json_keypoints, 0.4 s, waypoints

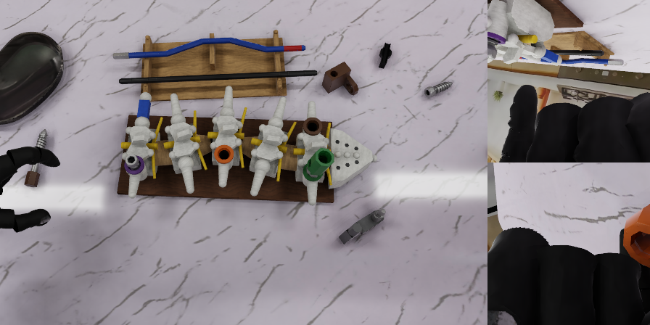R 518 -564 28, -8 -33 -94, -97 24 0, 30, tips -18 -121 209, -9 -157 202, -24 -125 103, -9 -127 94, 10 -120 89. L 340 282 110, 1 -79 -61, 98 -12 18, 54, tips -23 125 203, -12 187 196, -15 136 94, 0 136 82, 16 127 79. Camera 151 -2 700, 35 2 -93, 0 -100 -2
{"right": {"points": [527.8, -525.3, 140.5, 542.2, -570.4, 27.5, 493.9, -558.6, 27.6], "thumb": [-18.2, -120.8, 208.9], "index": [-8.8, -157.1, 201.6], "middle": [-24.2, -124.9, 103.2], "ring": [-8.6, -126.9, 94.0], "little": [9.7, -120.1, 89.2]}, "left": {"points": [337.9, 377.5, 183.0, 375.8, 277.8, 116.6, 303.4, 286.9, 103.0], "thumb": [-23.2, 124.5, 202.6], "index": [-11.9, 187.2, 196.4], "middle": [-14.9, 135.8, 93.9], "ring": [0.2, 135.5, 82.4], "little": [15.9, 126.5, 79.4]}}

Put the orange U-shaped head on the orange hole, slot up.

{"right": {"points": [527.8, -523.4, 163.7, 535.1, -566.7, 50.7, 500.9, -558.3, 50.7], "thumb": [-18.4, -120.7, 209.0], "index": [-8.9, -157.3, 201.7]}, "left": {"points": [345.6, 357.4, 194.5, 383.8, 257.7, 128.2, 310.8, 267.0, 114.5], "thumb": [-22.9, 124.8, 202.5], "index": [-11.6, 186.8, 196.3]}}
